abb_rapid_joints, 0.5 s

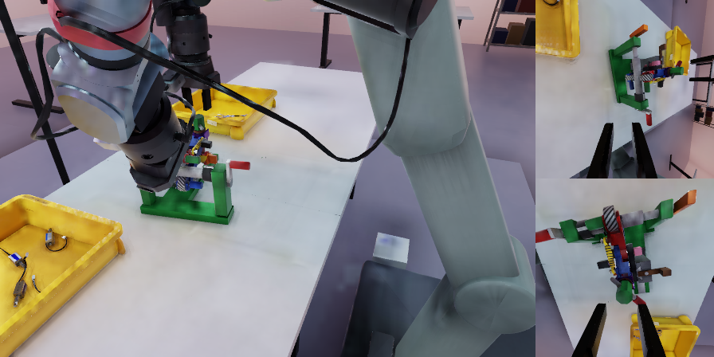R joints -103 -34 74 -80 -87 85 -108, 379 1 227, -3 1 -100, 100 -1 -3, 38. L joints -38 111 -56 -127 132 17 89, 279 248 216, 26 -55 -79, 1 -82 58, 21. Camera -87 676 538, 33 -77 -54, -92 -39 -1
T_ROB_R: MoveAbsJ [-103.3,-34.3,73.8,-80.2,-87.4,84.7,-107.7], vmax, fine, tool0;
T_ROB_R: g_MoveTo 37.9;
T_ROB_L: MoveAbsJ [-37.8,110.6,-55.7,-127.1,132.2,17.2,89.3], vmax, fine, tool0;
T_ROB_L: g_MoveTo 21.0;

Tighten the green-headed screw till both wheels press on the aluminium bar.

T_ROB_R: MoveAbsJ [-103.5,-34.1,74.4,-81.1,-86.0,83.9,-108.5], vmax, fine, tool0;
T_ROB_R: g_MoveTo 38.8;
T_ROB_L: g_MoveTo 20.6;
